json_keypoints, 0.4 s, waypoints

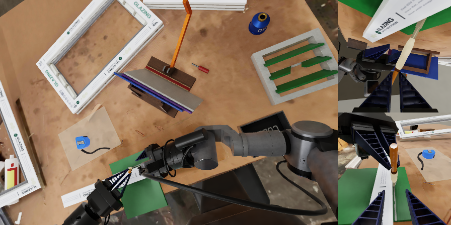R 220 218 69, 4 96 -28, 100 -4 1, 42. L 215 244 119, 39 -78 -49, 83 53 -19, 15. Camera 258 -78 692, 16 17 -97, -39 -89 -22
{"right": {"points": [215.3, 102.4, 102.5, 188.8, 218.7, 68.7, 251.1, 216.4, 69.4]}, "left": {"points": [168.5, 337.4, 177.4, 229.6, 252.9, 115.4, 200.7, 234.4, 122.1]}}

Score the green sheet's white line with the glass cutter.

{"right": {"points": [216.0, 142.6, 102.7, 189.9, 258.8, 68.7, 250.9, 256.7, 69.3]}, "left": {"points": [168.5, 337.3, 177.5, 223.4, 249.0, 116.8, 206.9, 238.3, 120.7]}}
